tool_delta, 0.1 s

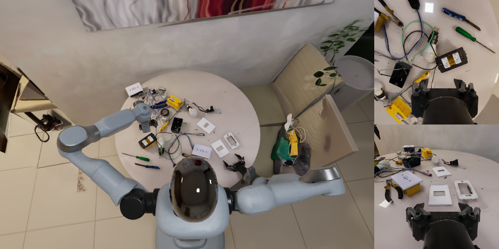R 275 1330 451, -44 50 75, 87 1 50, 92. L -239 1208 602, 0 99 17, -96 4 -27, 70. Camera 1378, 0 89 46, 100 0 0

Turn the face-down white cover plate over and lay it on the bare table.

R499500501500500500501 L500500500500500500501
